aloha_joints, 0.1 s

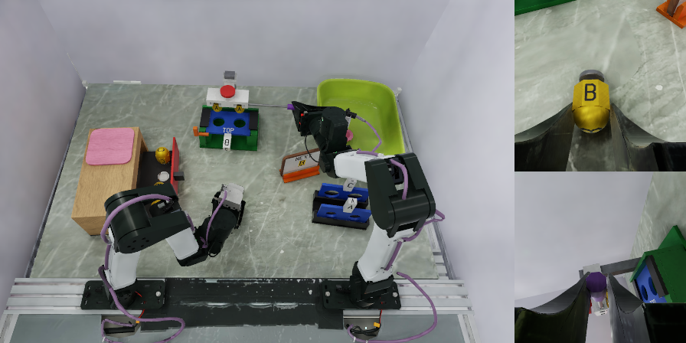R joints 15 105 52 40 3 93, 500 -149 179, 96 20 -21, -22 1 -98, 16. L joints -63 112 24 66 -42 -11, 266 31 23, 91 -30 -28, -33 -94 -6, 36. Camera -178 0 946, 51 -3 -86, -1 -100 4
[-1.097, 1.947, 0.415, 1.154, -0.729, -0.200, 0.39, 0.257, 1.835, 0.913, 0.695, 0.045, 1.630, 0.18]

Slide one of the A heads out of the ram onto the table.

[-1.108, 2.015, 0.418, 1.317, -0.771, -0.191, 0.00, 0.257, 1.835, 0.913, 0.695, 0.045, 1.630, 0.10]
